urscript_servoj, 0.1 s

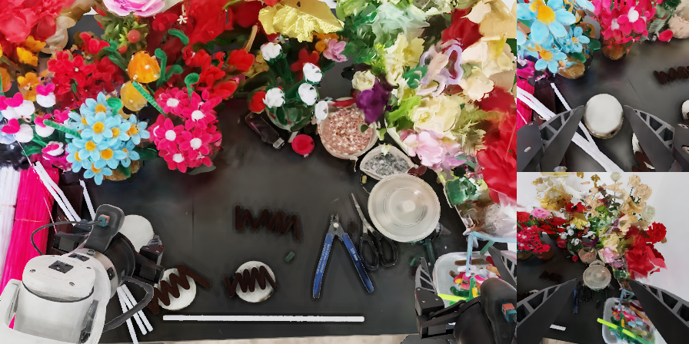R joints -137 -77 88 -109 5 3 -1, 265 -209 185, 83 9 -55, 13 -99 3, 82. L joints 101 -73 -79 -74 -3 24 -13, 346 205 44, 52 -21 -83, -36 -93 2, 63. Camera 100 34 1057, 31 -1 -95, -3 -100 0
servoj([-2.3929, -1.3517, 1.5302, -1.8973, 0.0959, 0.0469, -0.0254]) # right
rq_move(0) # right
servoj([1.7710, -1.2731, -1.3833, -1.2984, -0.0572, 0.4218, -0.2316]) # left
rq_move(62) # left

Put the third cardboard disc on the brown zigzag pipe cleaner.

servoj([1.7684, -1.2733, -1.3829, -1.2963, -0.0572, 0.4217, -0.2319]) # left
rq_move(95) # left
